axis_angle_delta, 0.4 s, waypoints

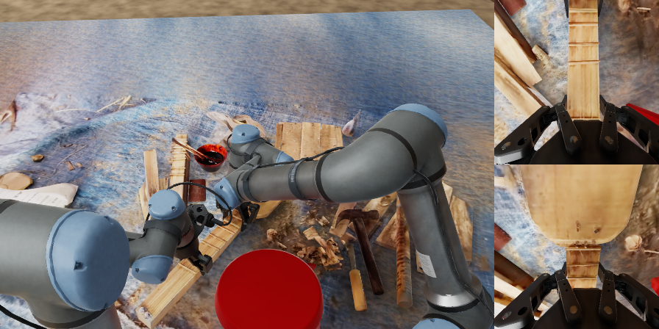R 512 0 32, -17 12 -98, -59 -81 0, 61. L 355 117 50, 17 -13 -98, -59 -81 0, 62. Camera -370 26 1049, 75 -5 -66, -7 -100 0

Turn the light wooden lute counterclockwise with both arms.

right position: -0.1 0.0 -0.5; rotation: 0.14 -0.44 0.89 0.3; gripper: 2.1
left position: -0.2 -0.1 -0.7; rotation: 0.00 -0.05 1.00 0.6; gripper: 2.2
